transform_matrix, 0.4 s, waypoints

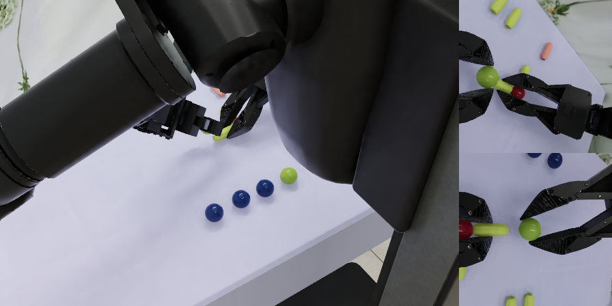R 340 1 19, -6 68 -73, 100 8 0, 18. L 335 53 65, 34 -60 -72, -87 -50 1, 34. Camera -402 466 823, 60 -38 -70, -53 -85 0
right matrix: -0.059 0.997 -0.058 0.340 0.725 0.083 0.683 0.001 0.686 -0.002 -0.728 0.019; gripper: 0.018
left matrix: 0.365 -0.867 0.341 0.335 -0.623 -0.499 -0.602 0.053 0.692 0.007 -0.722 0.065; gripper: 0.034

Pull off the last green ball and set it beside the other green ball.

right matrix: -0.060 0.996 -0.059 0.340 0.724 0.084 0.684 0.002 0.687 -0.001 -0.727 0.019; gripper: 0.007
left matrix: 0.130 -0.984 0.119 0.275 -0.706 -0.176 -0.686 0.003 0.697 0.005 -0.718 0.065; gripper: 0.023
